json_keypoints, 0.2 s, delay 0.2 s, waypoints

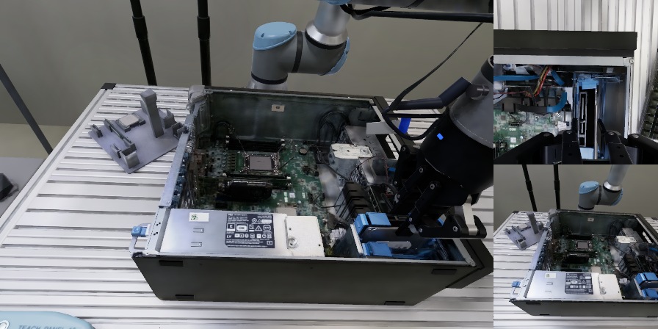R 585 126 186, 0 0 -100, 100 -3 0, 24. Camera 770 -110 476, -70 6 -71, 2 100 6
{"arm": {"points": [585.6, 125.9, 305.8, 563.5, 126.4, 185.8, 607.3, 125.3, 185.7]}}

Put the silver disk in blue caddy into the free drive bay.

{"arm": {"points": [585.4, 125.9, 290.2, 575.1, 126.1, 170.2, 595.2, 125.6, 170.2]}}
